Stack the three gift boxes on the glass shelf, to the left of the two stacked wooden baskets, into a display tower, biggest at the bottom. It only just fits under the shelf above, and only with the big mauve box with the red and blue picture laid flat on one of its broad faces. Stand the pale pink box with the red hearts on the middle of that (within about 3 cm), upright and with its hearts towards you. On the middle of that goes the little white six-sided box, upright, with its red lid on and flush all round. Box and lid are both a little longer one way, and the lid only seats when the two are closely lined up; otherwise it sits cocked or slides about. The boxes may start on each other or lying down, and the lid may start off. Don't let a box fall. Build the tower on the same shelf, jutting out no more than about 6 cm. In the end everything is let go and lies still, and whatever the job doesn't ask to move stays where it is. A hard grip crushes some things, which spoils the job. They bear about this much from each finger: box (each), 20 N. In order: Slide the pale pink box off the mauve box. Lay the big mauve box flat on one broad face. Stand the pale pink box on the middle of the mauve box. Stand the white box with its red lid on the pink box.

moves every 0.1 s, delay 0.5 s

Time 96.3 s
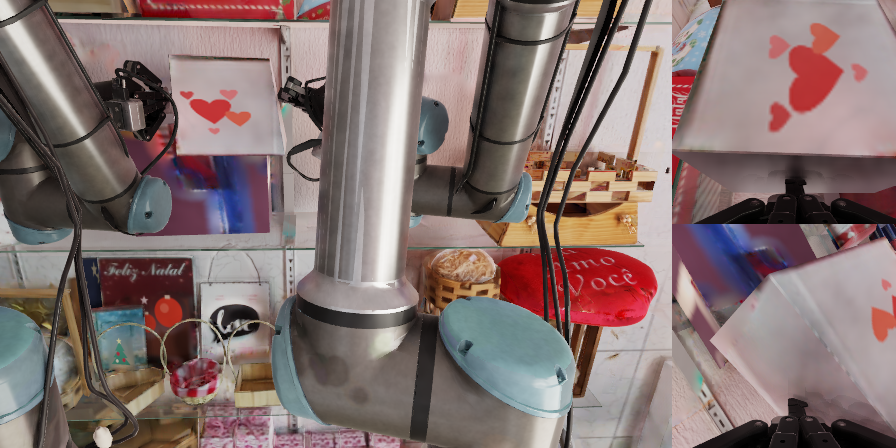C522 R481527468431497572439448440000 L437527463546497589499600504001

R519514499 L520514503500503500500
R519514499501502500500 L520514503
R518513499 L519514503
R518513499 L519514503500502500500
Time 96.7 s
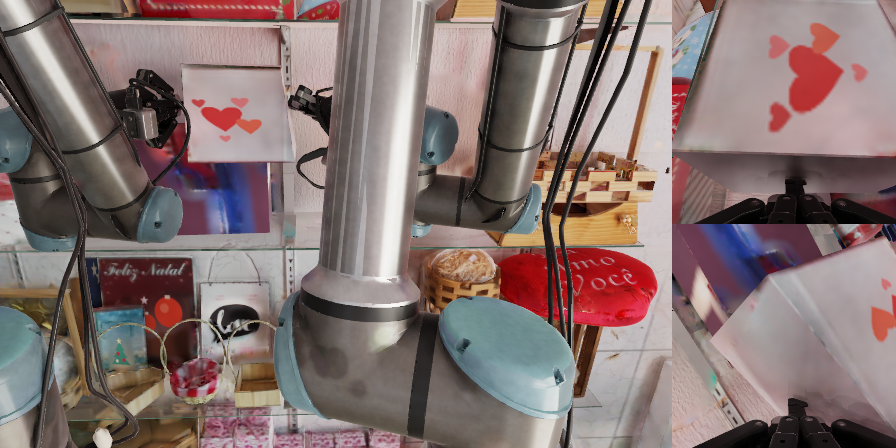C522 R485530468432497573439448440000 L441530464547497588499600504001

R518513499500502500500 L520514504500502500500
R519514499 L520514504501503500500
R518513499500502500500 L519513504
R518514499 L520513504
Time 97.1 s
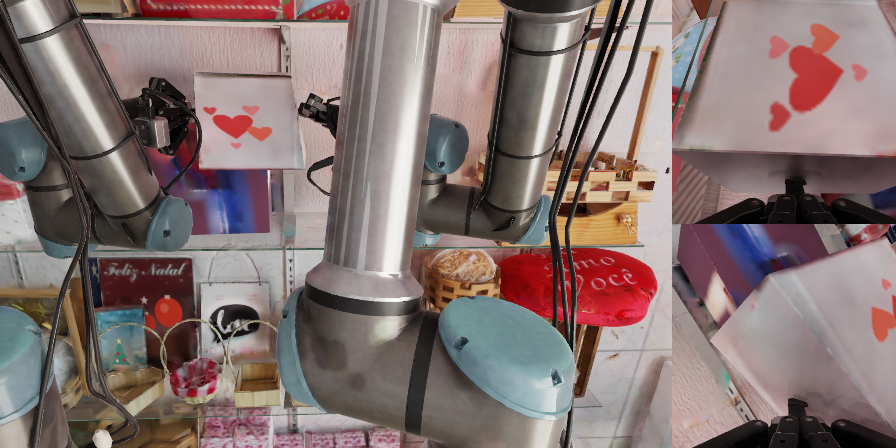C522 R490533468433496574438448441000 L445533464549497587499600504001

R518514499500502500500 L520512505501503500500
R519514500 L520513505
R518513500500502500500 L519512505
R518513500 L520512505500503500500
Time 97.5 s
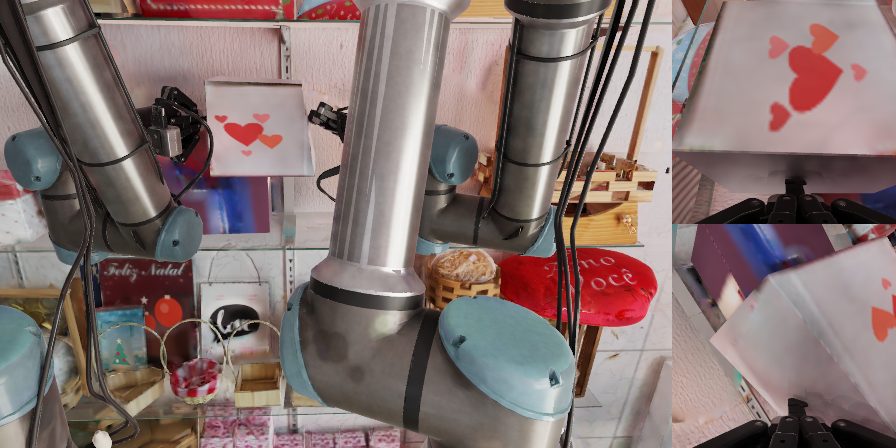C522 R494537468434496575437448442000 L449537465551497586499600504001

R518513500500502500500 L520513506
R519513501500503500500 L520513506
R518513501 L519512506500502500500
R518513501 L519512507500503500500
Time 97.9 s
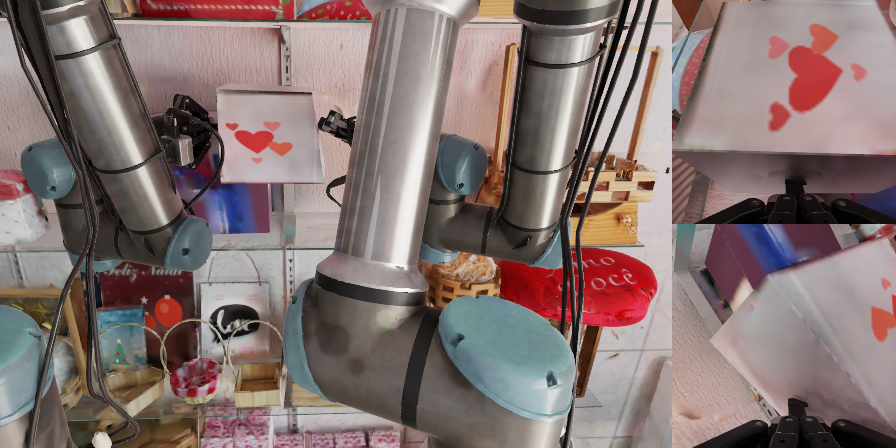C522 R499540468435496576436448443000 L454540466552496585499600505001

R518513502501502500500 L520512507
R518513502 L520513507
R518512502501502500500 L519512507501503500500
R518512503 L520512508
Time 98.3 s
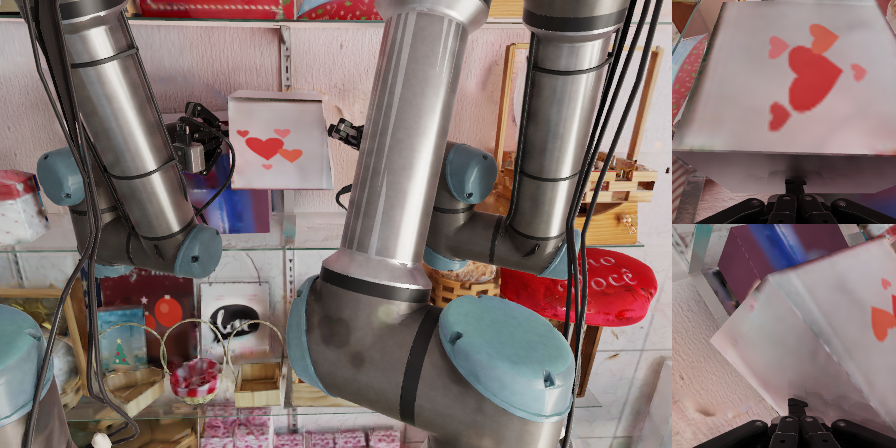C522 R503543469437496578435448444000 L458543468554497584499600505001

R518513503500502500500 L520512508
R518513504 L520513509501503500500
R517512504500502500500 L519512508
R517512504 L519512509
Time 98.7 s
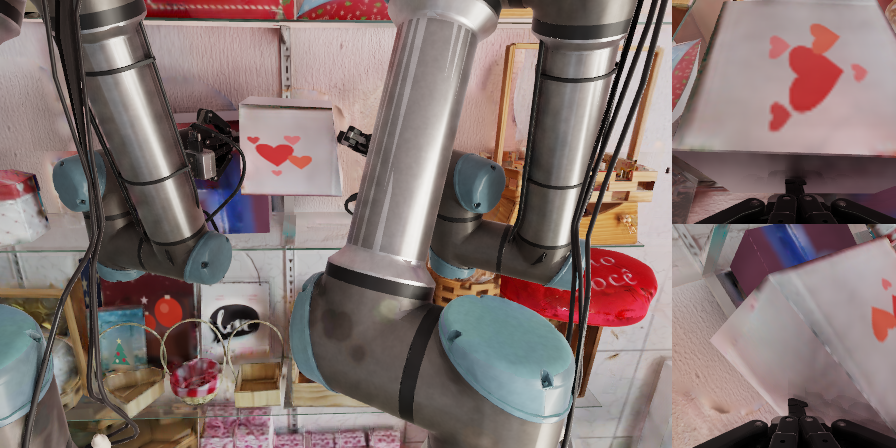C522 R507546470438496579434449445000 L463546469555497583499600505001

R517512504500502500500 L520512509500503500500
R518513505501502500500 L520512509
R517512505 L519512509
R517512505501502500500 L519512510500503500500
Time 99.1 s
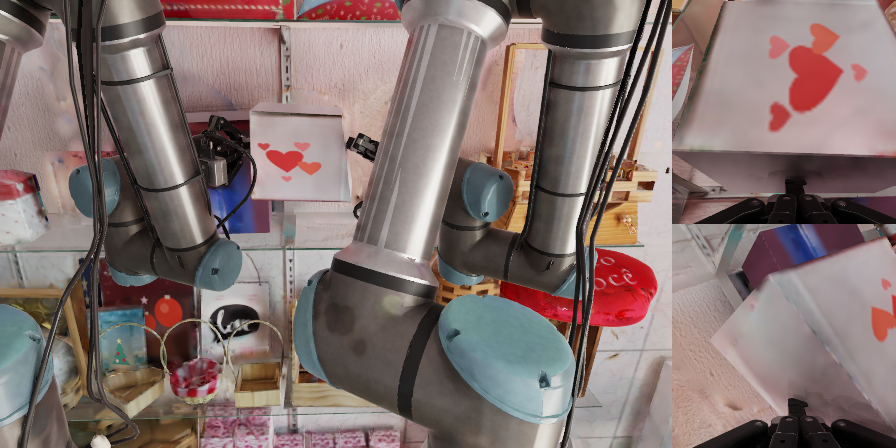C522 R512549471440496580433449446000 L467549471557496582499600505001

R517512505 L519512510
R518512506500502500500 L520512511
R517512506 L520512510501503500500
R517512507500502500500 L520512510
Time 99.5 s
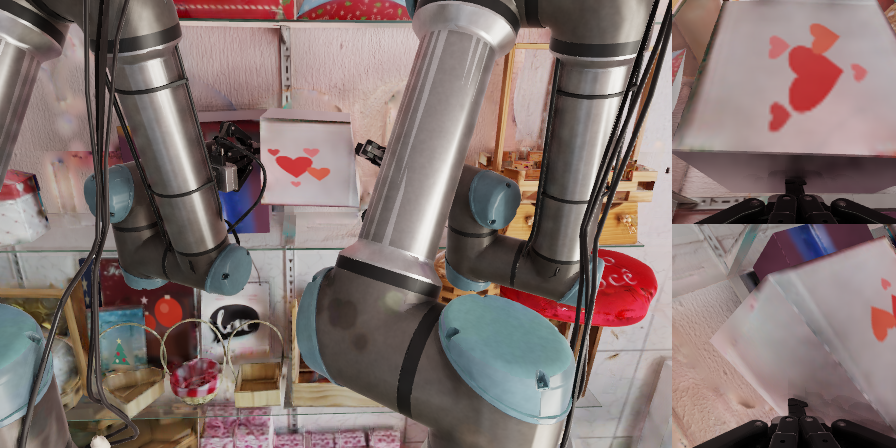C522 R516552472441495581432449448000 L471552473558496581499600505001

R517512507 L519512511
R517512507500502500500 L519512511500502500500
R516511507 L519511511
R516511507 L519511511500502500500
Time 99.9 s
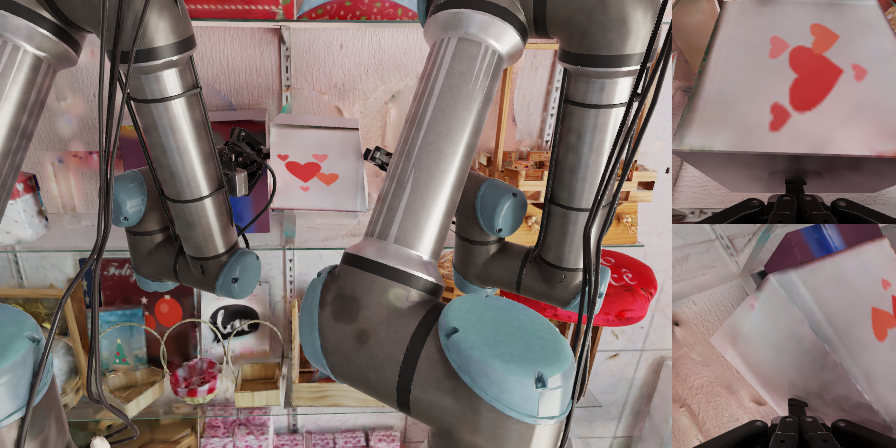C522 R520555474443495582431449449000 L476554476559496580499600505001

R516511508500502500500 L519512512
R517512508 L519512512500503500500
R516511508 L519512512
R516512508501502500500 L519512512
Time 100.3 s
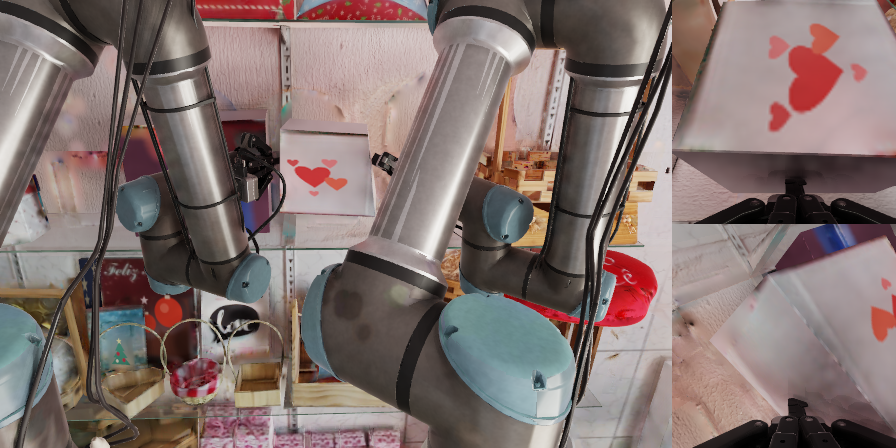C522 R524558476444495583430449450000 L480557478561496579499600506001

R516512508 L519512512
R517512509 L520512512500502500500
R516511509 L519511512
R516511509500501500500 L519511512501502500500
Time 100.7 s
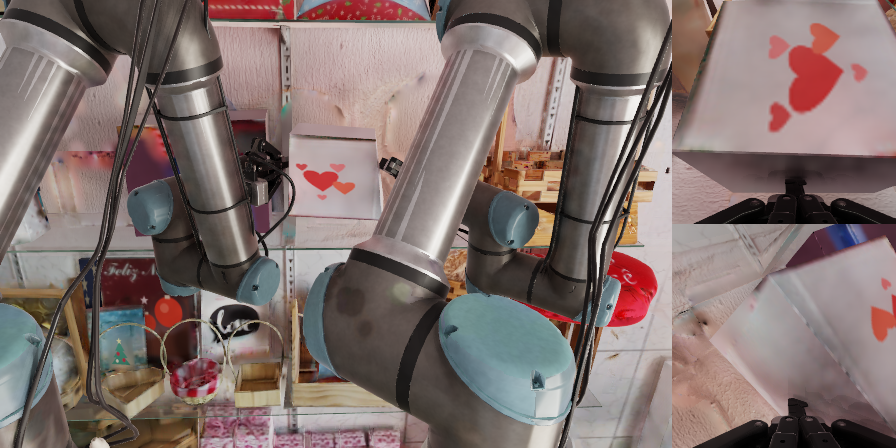C522 R528560478445495584430449451000 L484560481562496579499600506001

R516511509 L519511512
R516512509500502500500 L519512512501502500500
R516511508 L519511512
R516511508 L519512512500502500500
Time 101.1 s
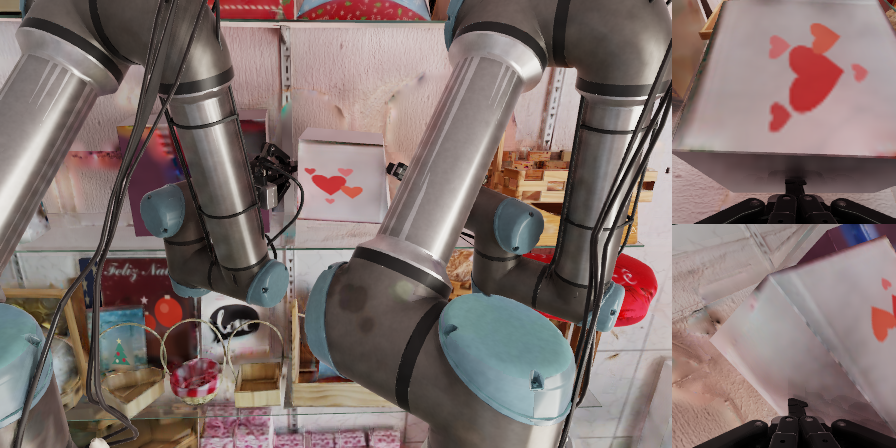C522 R532563480446495584429449452000 L488563484563496578499600506001

R517511509 L519512512
R517512509 L520512512
R516511509 L519512511500502500500
R516512509 L519512511
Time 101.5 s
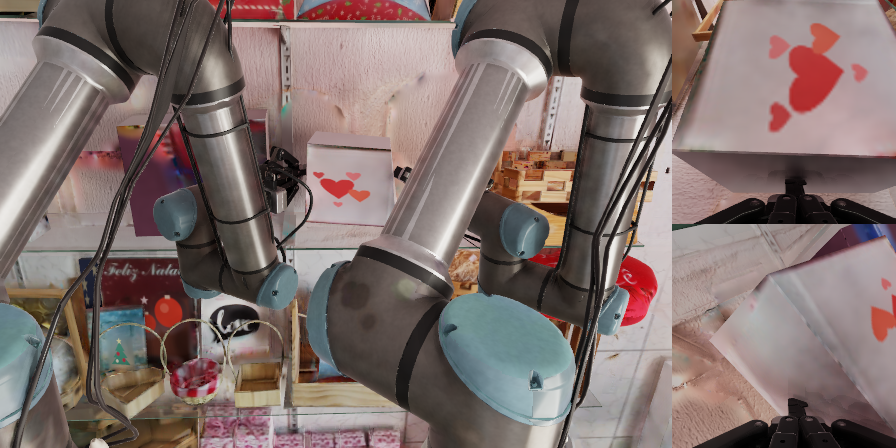C522 R536566483447495585429449452000 L492565487564496577499600506001

R516512509 L519512511
R517512510500501500500 L520512511
R516511509 L519511511
R516511509 L518511510
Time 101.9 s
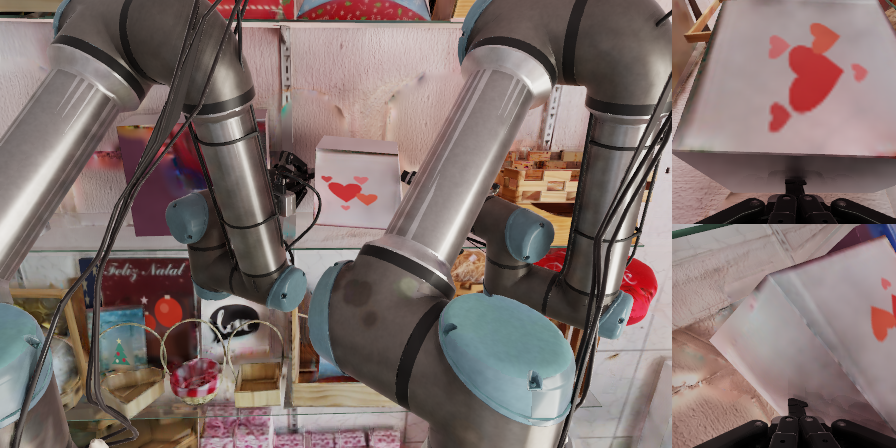C522 R540569485448494585428449453000 L496568490564496576499600506001

R515511509 L518511510
R514510509 L517511509
R513510508 L516510509
R512509507 L515509508
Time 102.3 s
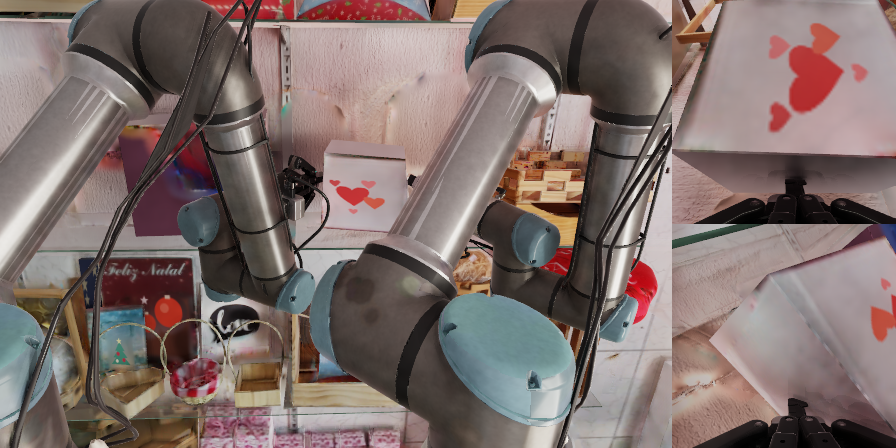C522 R544571487449494586428449453000 L500571493565496576499600506001

R511508507 L514509507
R510508506 L513508506
R509507505 L512508506
R508507505 L511507505
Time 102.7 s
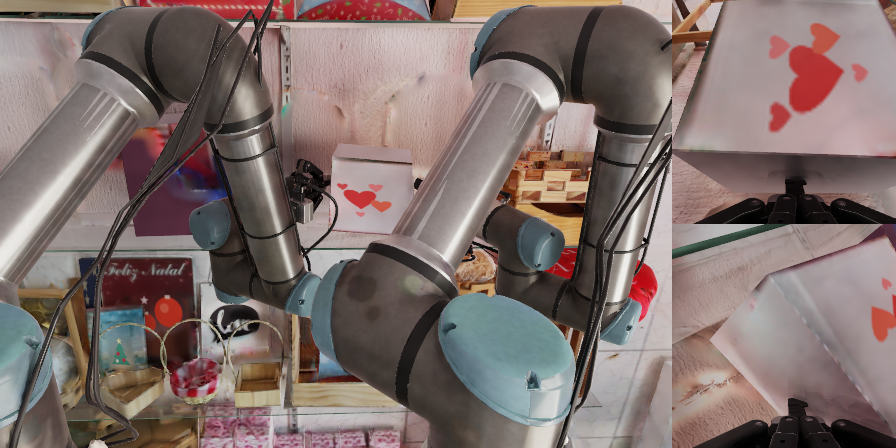C522 R548574490449494586427449454000 L504573495565496576499600506001

R507506504 L510507505
R506506504 L509506504
R505505503 L509506504
R505505503 L508505503
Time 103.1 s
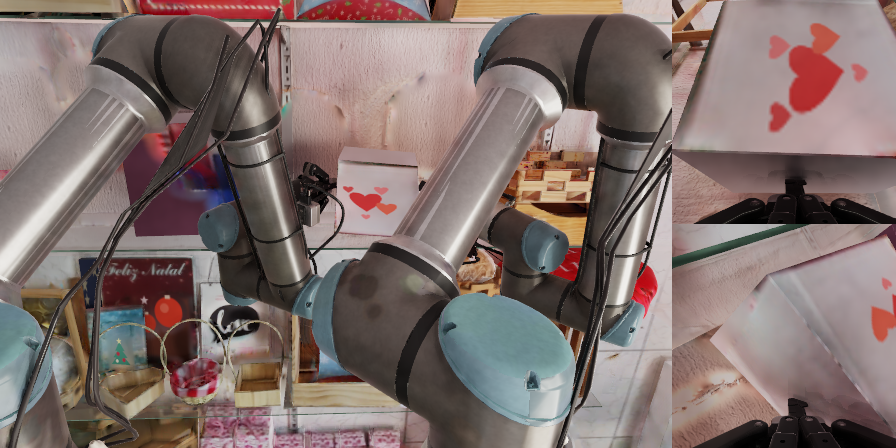C522 R551576492449494586427449454000 L506575497565496576499600506001

R504505502 L508504503
R504504502 L507504503
R503504501 L506504502
R502503501 L506503502
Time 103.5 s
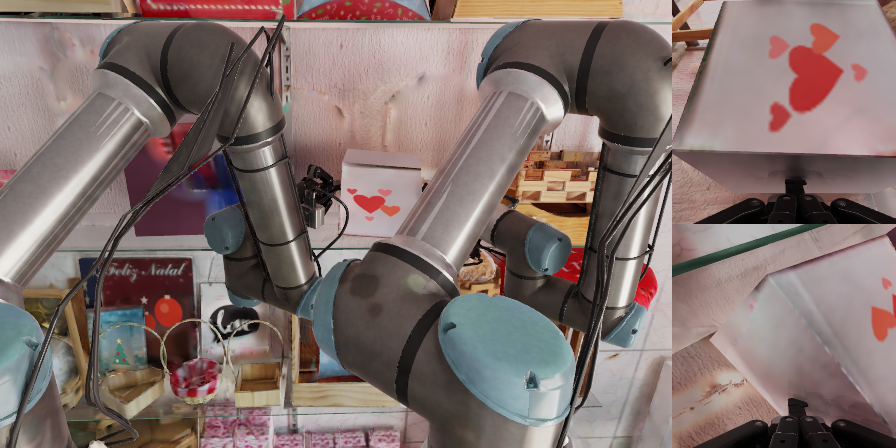C522 R553577493449494586427449454000 L508577498565496576499600506001

R501503500 L505503501
R501503500 L504504501
R500504499 L503504500
R500504499 L503505500
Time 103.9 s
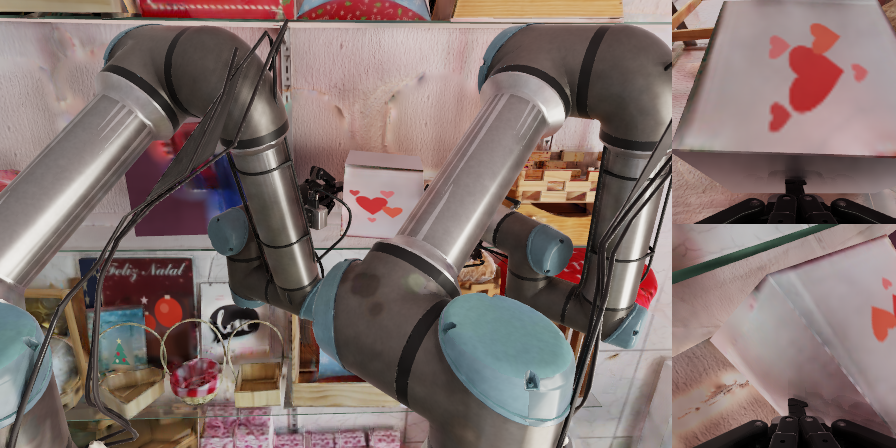C522 R554578494449494586427449454000 L509578499565496576499600506001

R499504499 L502504499
R499504499 L502504499
R499505499 L502504499
R499505499 L502504500
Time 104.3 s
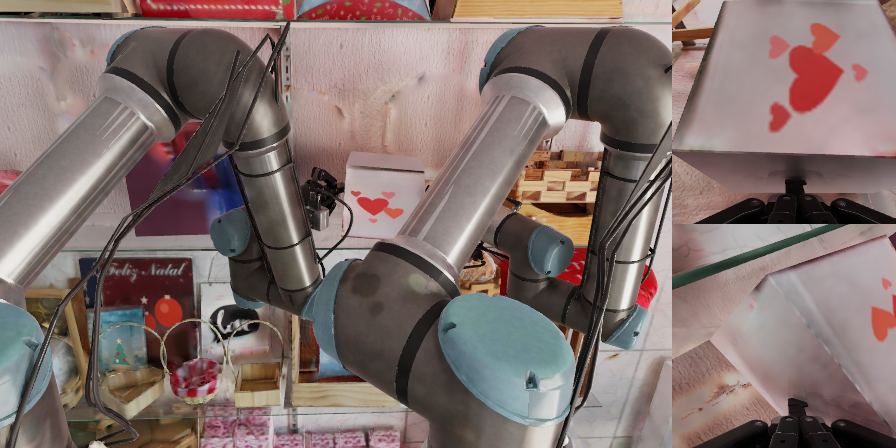C522 R554579494449494586427449454000 L510578499565496576499600506001

R499505499 L502505500
R499504499 L502505500
R499503499 L502504500
R499502499 L502502500
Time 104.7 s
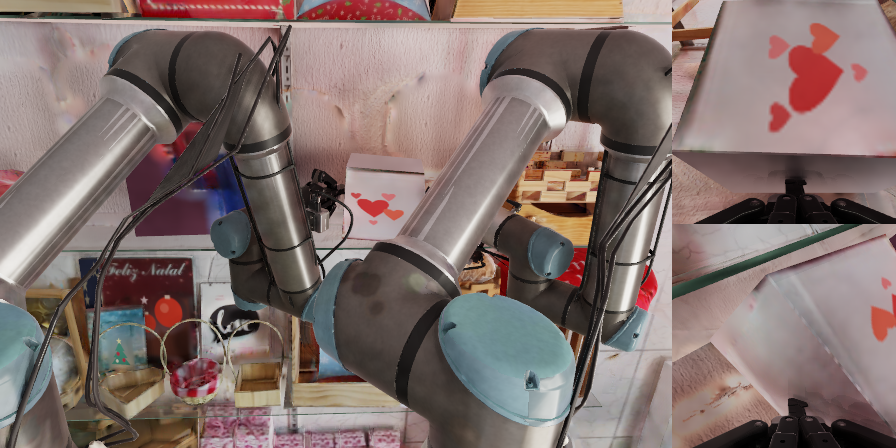C522 R555580494449494586428449454000 L510579499565496576499600506001

R499502499 L502502499
R499502499 L502501499
R499502499 L502501499
L502501499
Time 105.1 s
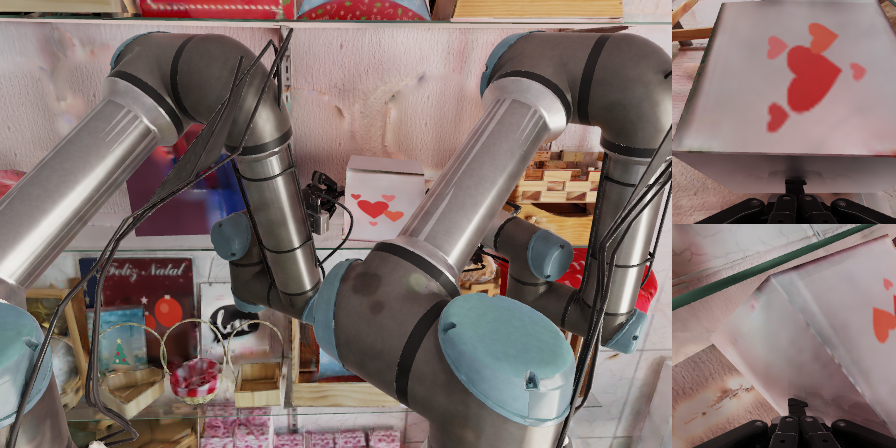C522 R555581494449494586427449454000 L510580499565496576499600506001

L502501499
L502501499
L502501499
R501501499 L500501500
R504501498 L497501500
R506500498 L494496500
R507500498 L490491500
R508500498 L487486501
R508500498 L485481501
R508500498 L485481501499500500500
R506494496499500501500 L485484499
R505489494 L484488497
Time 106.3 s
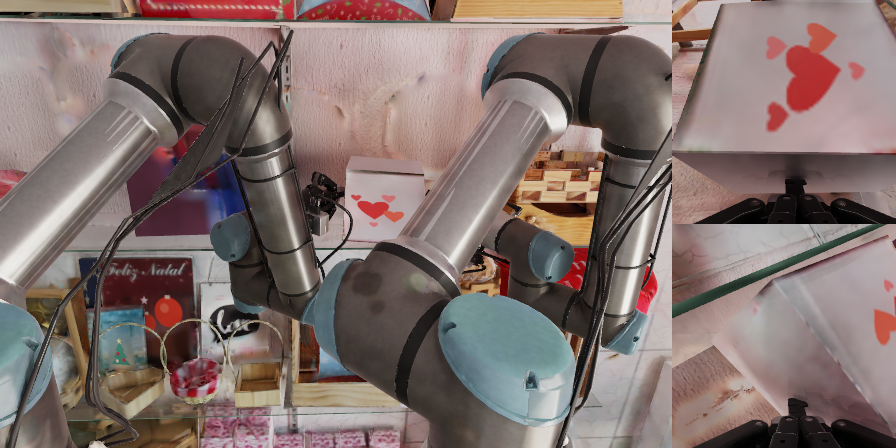C522 R555581494449494586428449454000 L510580499566496575499600506001

R503483492498500502500 L484491495498499500500
R502479491497500503500 L483494493
R502477490497500503500 L483495493
R502481492497500503500 L485496494
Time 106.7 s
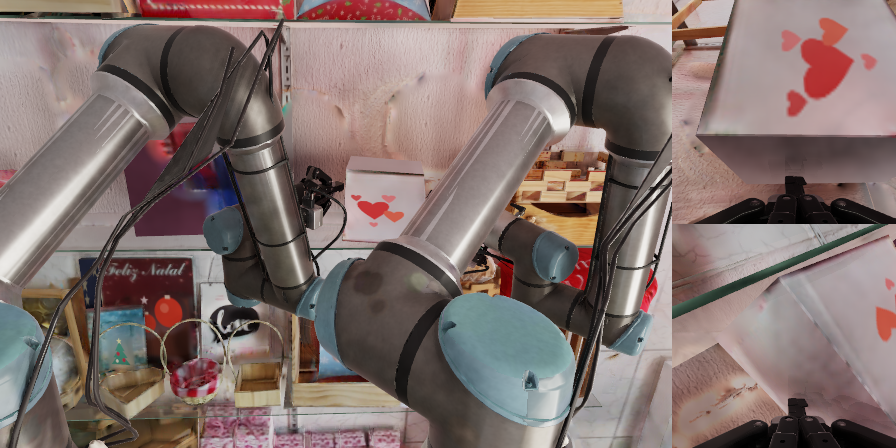C522 R556581493449494586428449454000 L507576499566496575499600506001

R500480492497501503500 L486496494499499499500
R499480492496501503500 L487497494
R497479491496501504500 L488497494
R497478491495501504500 L488497494499499500500
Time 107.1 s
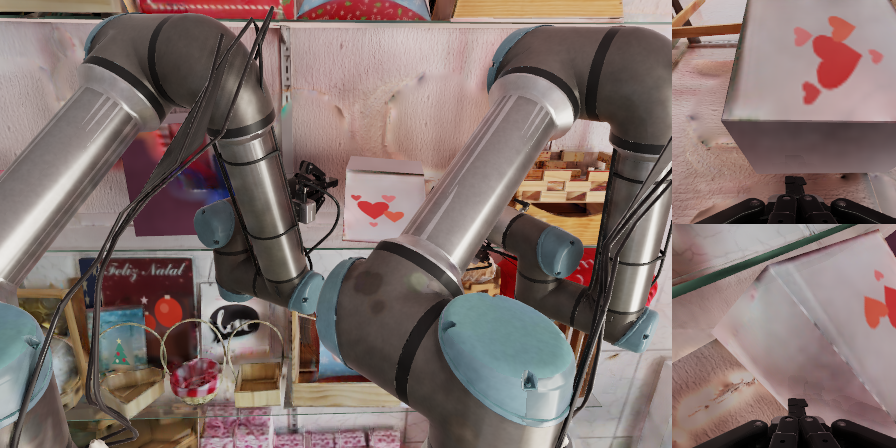C522 R557577492449495586429447454000 L503575498565497576499600505001

R496477491495501504500 L488497494
R496477491495501504500 L488497494498499500500
R496477490495500504500 L487497494
R496479491496500504500 L488498495
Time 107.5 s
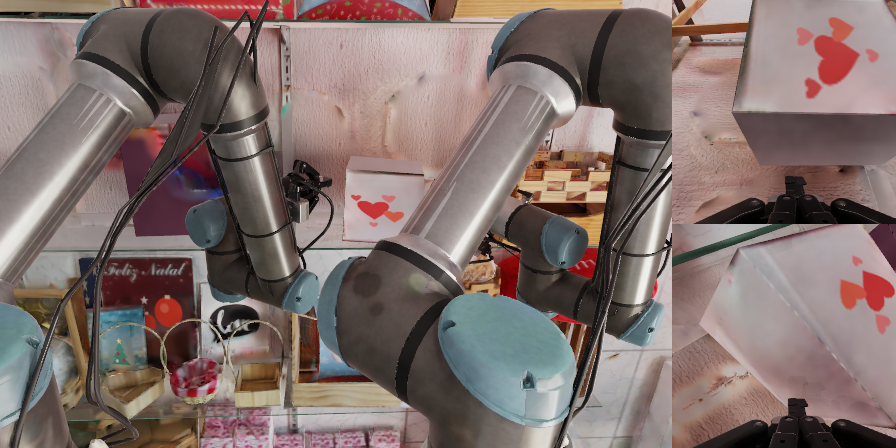C522 R557573490449496586430443456000 L500574496565498576499600504001

R494479491496500504500 L487498494
R493480492496501505500 L485498493499499499500
R491480492495501505500 L484497492498499500500
R490480491495501505500 L483497491
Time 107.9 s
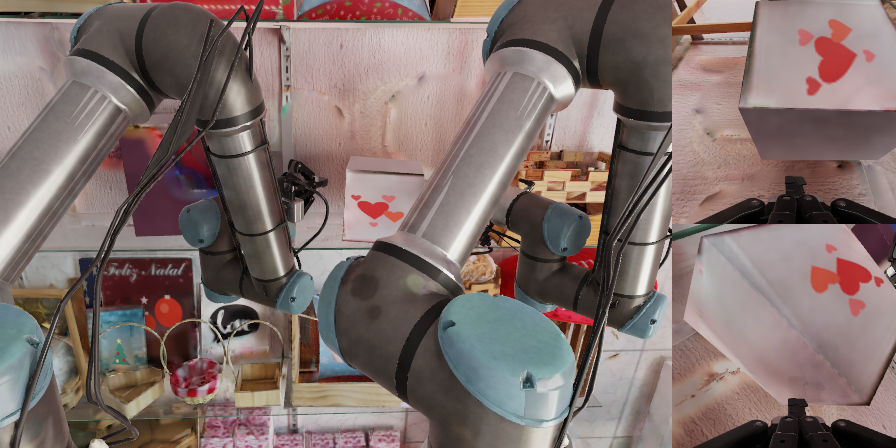C522 R555568488449498586432439459000 L498574494565498576499600503001

R489480492495501505500 L483497491
R488482492495501504500 L481497490498499500500
R488485493496501504500 L480497489
R488487494496501504500 L479496489498499499500
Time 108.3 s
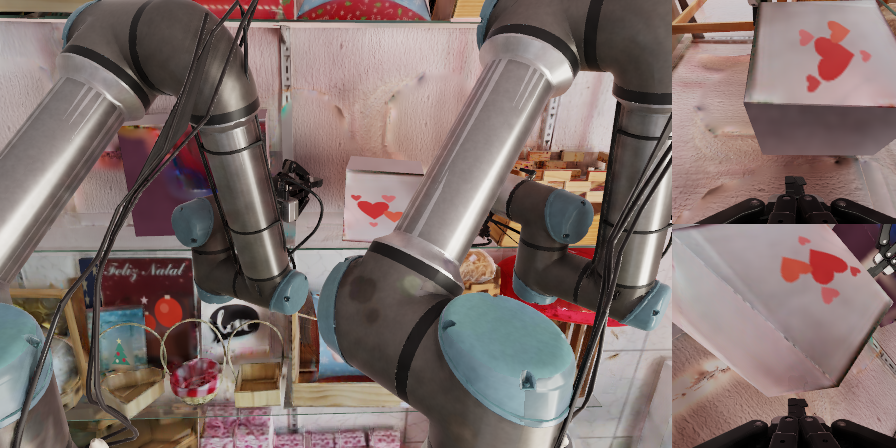C522 R554563486449499586434435461000 L495573493564499577499600502001

R488488495496501504500 L478496488498499499500
R488490495496501504500 L478496488497499499500
R487491496496501504500 L477496488497499500500
R486492496496501504500 L477497488497499500500
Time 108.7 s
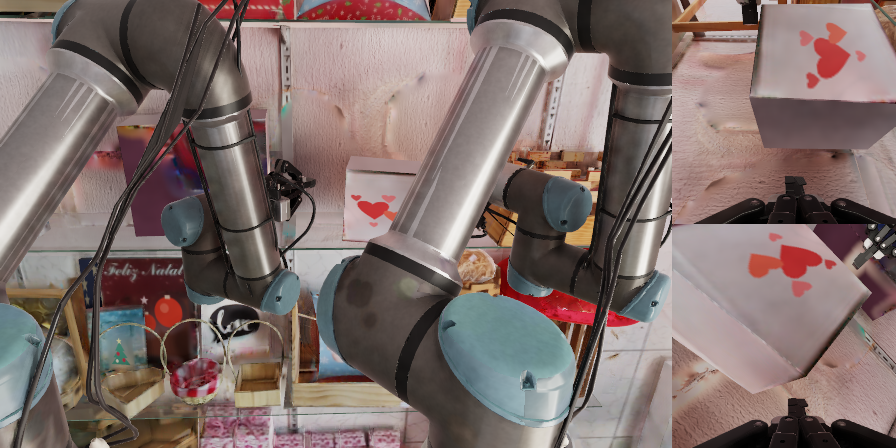C522 R551558484450501587437431464000 L491573490564501577499600500001

R486492496496500503500 L477497489
R485493497496500503500 L477497490497498500500
R485494497496500503500 L477497490498498500500
R485495497497501504500 L476497490497498500500
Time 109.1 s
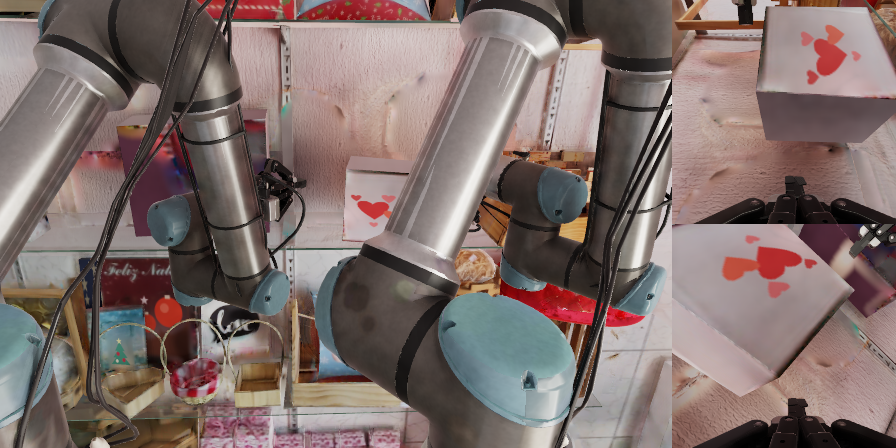C522 R548556483450503587439428467000 L486572487563502577499600498001

R485496497497501504500 L476497490
R485497498497501504500 L476497491
R484497498496501504500 L476497491497499500500
R484498498496501504500 L476497492497499500500
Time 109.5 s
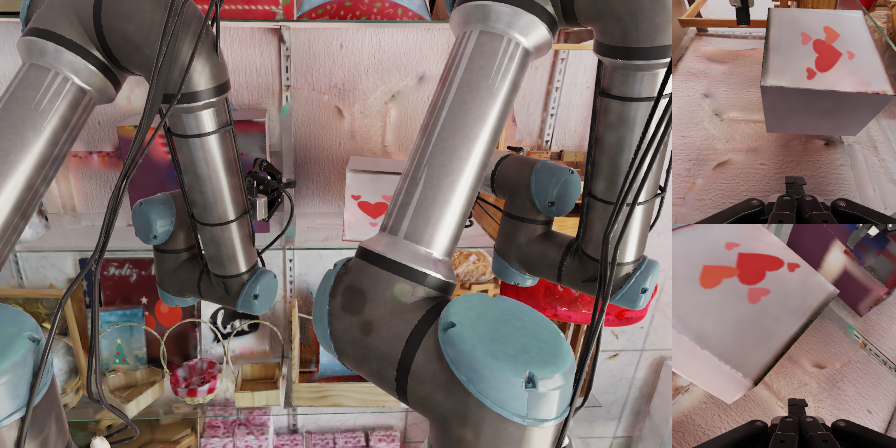C522 R545554482450504587441425470000 L481572484563504578499600496001

R484498498496501504500 L476498492497498500500
R484499498496501504500 L476498493497498500500
R484499499496501504500 L475498493497498499500
R484500499496501504500 L475498493497498499500
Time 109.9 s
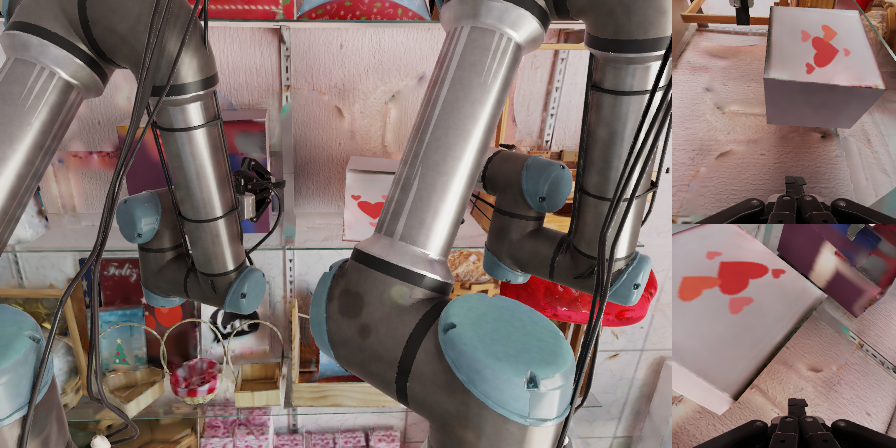C522 R541553482451505587443422472000 L475571481562506578499600494001

R484500499496501504500 L475498494497498499500
R484500499496501504500 L475498494497499500500
R484500499496501504500 L475498495
R484501499496501504500 L474498495497499500500
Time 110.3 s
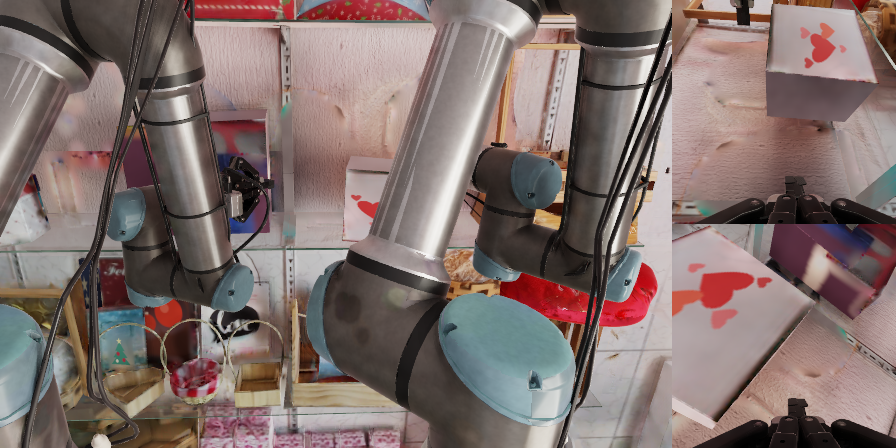C522 R537553481451506587446420475000 L470571480561508579499600491001

R484501499497501504500 L475498496
R484501499497501504500 L475498496497498500500
R484501499497501504500 L474498496497498500500
R484501499497501504500 L474499497497498500500
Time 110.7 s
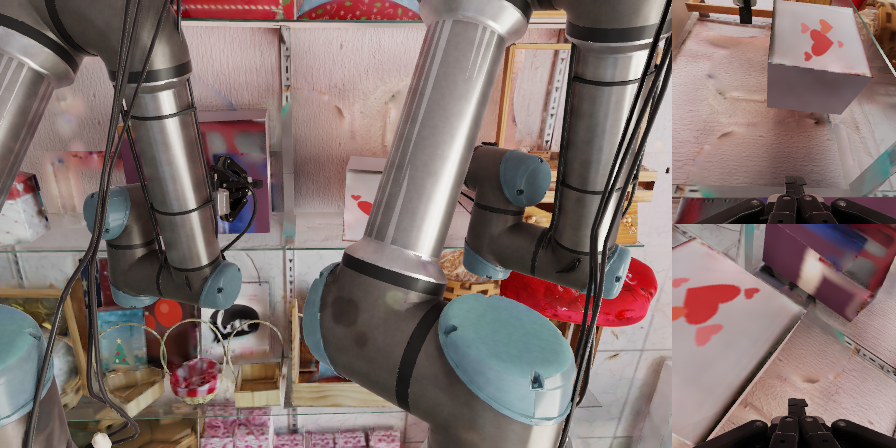C522 R533553481451508587448417478000 L465570478560509579499599489001

R484501499496501504500 L474499497497498500500
R484501499496501504500 L474499498497498500500
R484501499496501504500 L474499498497498500500
R484501499496501504500 L474499498497498500500
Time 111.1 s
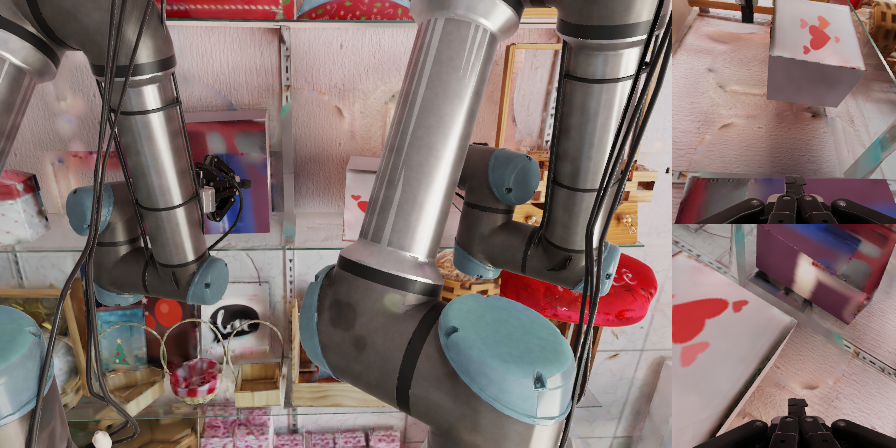C522 R529554481452509587451415481000 L459570477559511580499599487001

R484501499496501504500 L475499499498498500500
R484501500497501504500 L474499499498498500500
R484501500497501504500 L474499499498498500500
R484501500497501504500 L474498500497498500500
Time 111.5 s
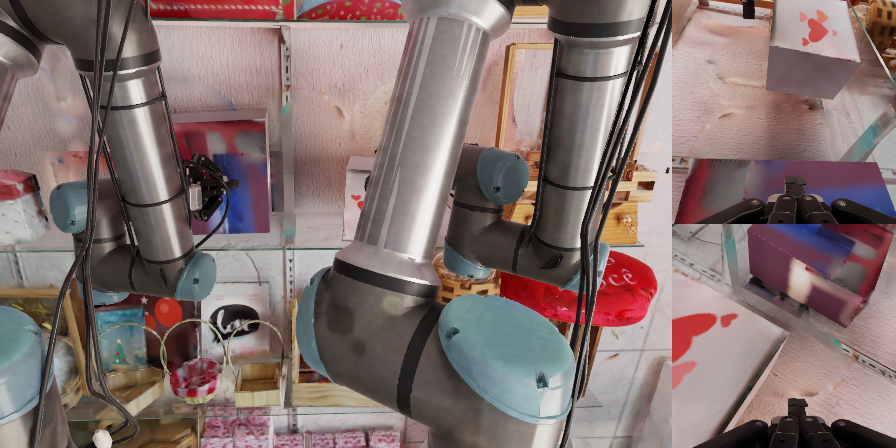C522 R525554481452510587453413484000 L453570476558513580499599484001

R485501499497501504500 L474498500497499500500
R485502499497501504500 L474498500497499500500
R484501499497501504500 L474499500497499500500
R484502499496501504500 L474498501
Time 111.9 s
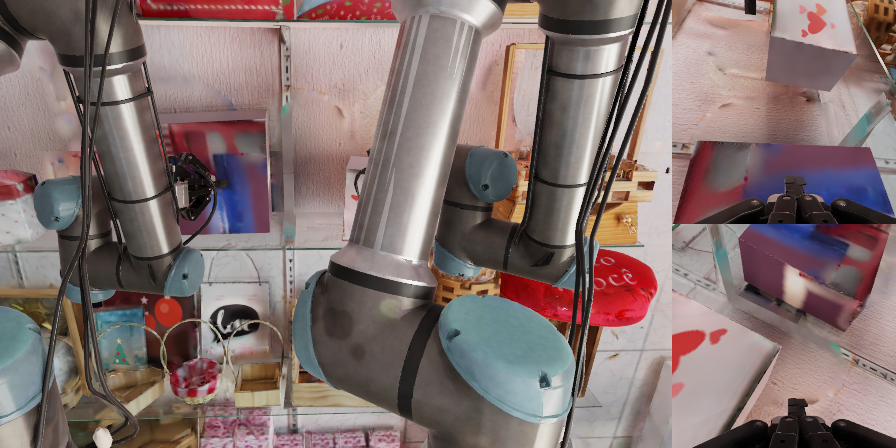C522 R521555481452511587456411487000 L447570476557515581500598482001

R484501500496501504500 L474498501498498500500
R484502500497501504500 L474498501498498500500
R484502500497501504500 L474498501498498500500
R484502500497501504500 L474498500498498500500
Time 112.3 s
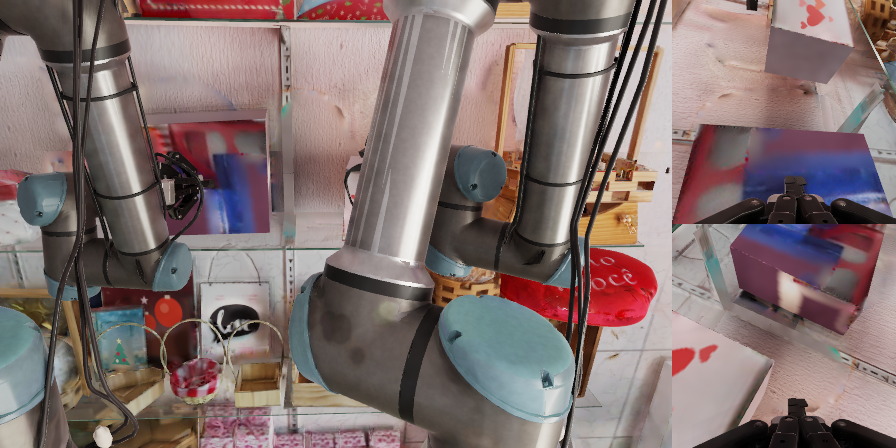C522 R518555481452512587459409490000 L441570475556517581500598479001

R485502500497501504500 L474498500498498499500
R485503500497501505500 L474498500497498499500
R485503500497501505500 L474499501497498499500
R484503500498501505500 L474499501497498500500
